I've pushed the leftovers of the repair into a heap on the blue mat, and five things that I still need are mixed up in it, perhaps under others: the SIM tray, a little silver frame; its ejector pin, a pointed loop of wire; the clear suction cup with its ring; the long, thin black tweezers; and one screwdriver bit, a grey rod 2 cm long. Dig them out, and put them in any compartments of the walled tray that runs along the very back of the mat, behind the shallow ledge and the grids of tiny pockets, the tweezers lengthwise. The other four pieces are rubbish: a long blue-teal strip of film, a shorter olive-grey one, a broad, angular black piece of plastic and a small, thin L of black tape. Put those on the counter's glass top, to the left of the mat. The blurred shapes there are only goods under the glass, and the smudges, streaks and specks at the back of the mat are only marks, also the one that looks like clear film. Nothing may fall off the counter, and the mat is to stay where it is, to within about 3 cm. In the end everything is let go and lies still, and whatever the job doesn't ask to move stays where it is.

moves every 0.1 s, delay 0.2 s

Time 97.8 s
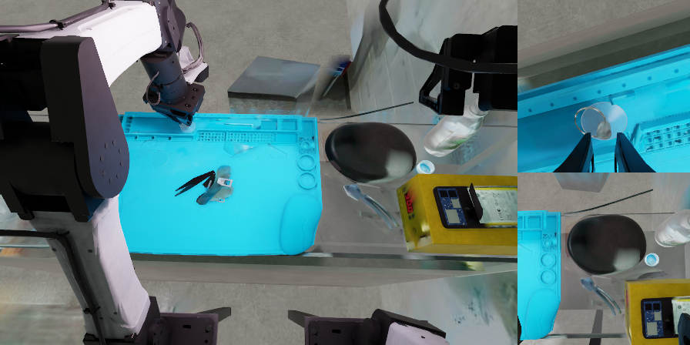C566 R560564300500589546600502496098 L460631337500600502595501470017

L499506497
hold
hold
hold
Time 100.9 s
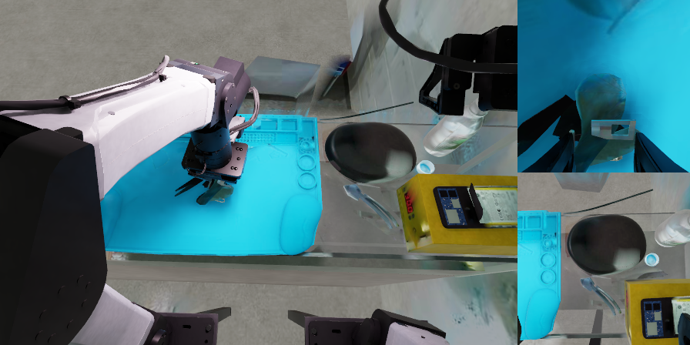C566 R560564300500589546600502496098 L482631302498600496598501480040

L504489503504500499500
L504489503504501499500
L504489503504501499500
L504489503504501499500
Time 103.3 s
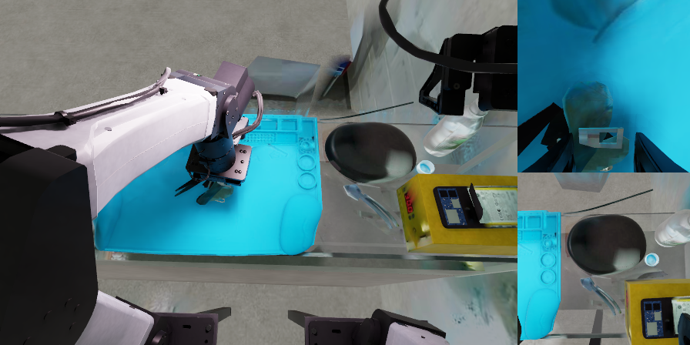C566 R560564300500589546600502496098 L484632303501600502598500481040

L498510497497500501500
L498510496497500501500
L498509496497500501500
L498505498
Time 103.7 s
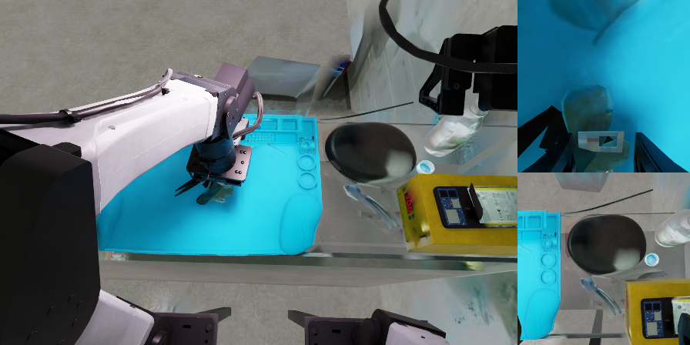C566 R560564300500589546600502496098 L484633303500600502598500481040

L499502500
hold
hold
hold
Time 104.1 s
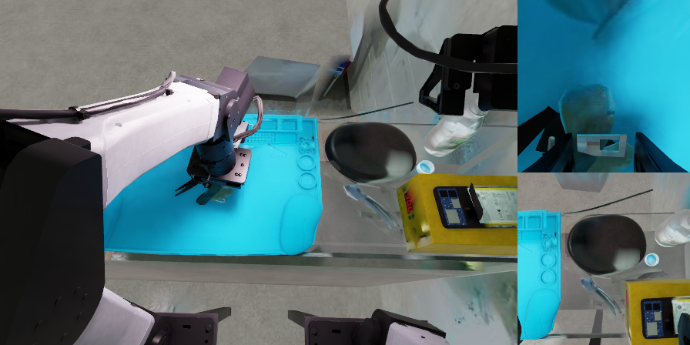C566 R560564300500589546600502496098 L484634302500600500598500481040

L500501499499500500481
L500501499499500500481
L501501499499500499490
L502501499499500499494
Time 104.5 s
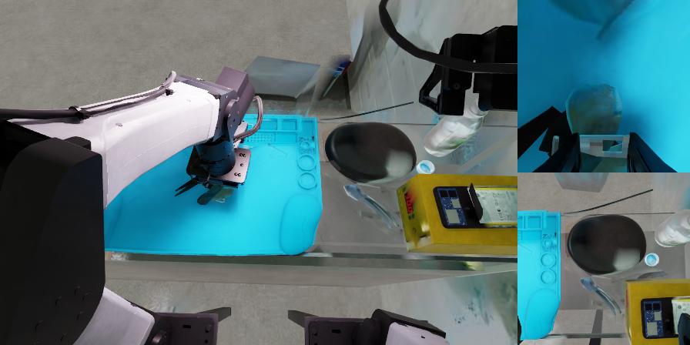C566 R560564300500589546600502496098 L483634302499600501598502481030

L502501499499500499494
L502501499499500499494
L502496500499500499504
L503491502
L502484500
L501477499
L500478499
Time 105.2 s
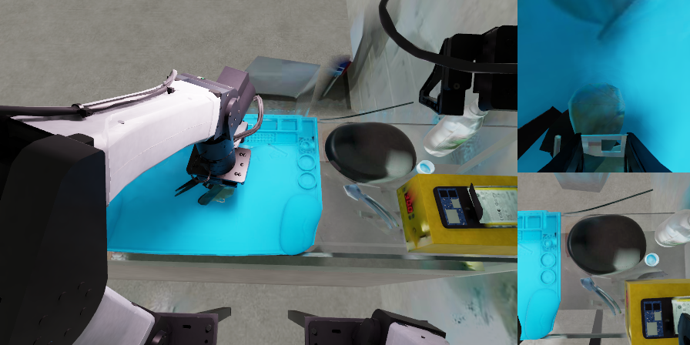C566 R560564300500589546600502496098 L483634302498600499598502481028

L500480501
L500482502503500499500
L501483504504500499500
L501483505505500499500
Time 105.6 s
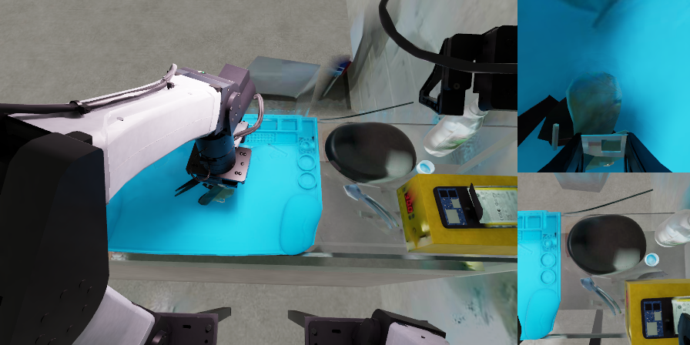C566 R560564300500589546600502496098 L484633301498600496598501481028

L501483506505500499500
L500485506505500499500
L500489504504500500500
L499496502
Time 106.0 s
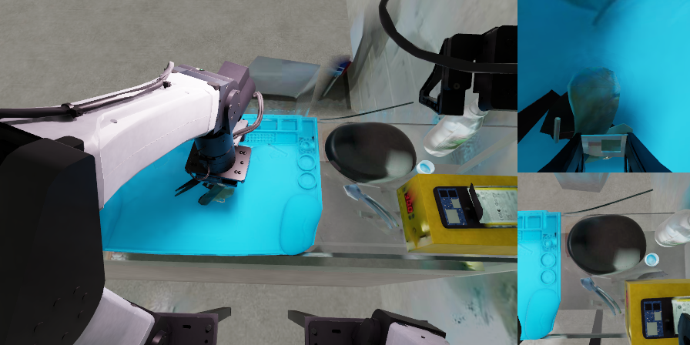C566 R560564300500589546600502496098 L484630301499600497598500481028

hold
hold
hold
hold
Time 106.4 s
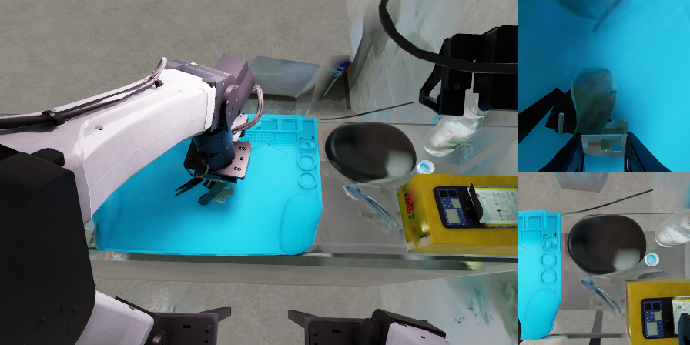C566 R560564300500589546600502496098 L484628302500600500598500481028

L497501509500499500500
L494500518500497500500
L491500529500496500500
L487503534498496501500
L486505534497496501500
L486506534497497501500
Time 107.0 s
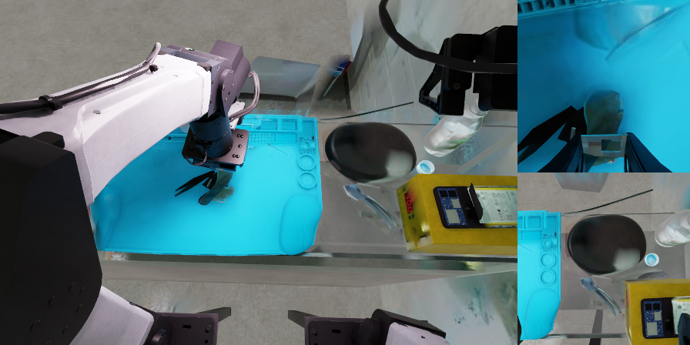C566 R560564300500589546600502496098 L483626309501600502599499484028

L486505533497497501500
L486505533496497501500
L485506532496497501500
L485508532496497501500
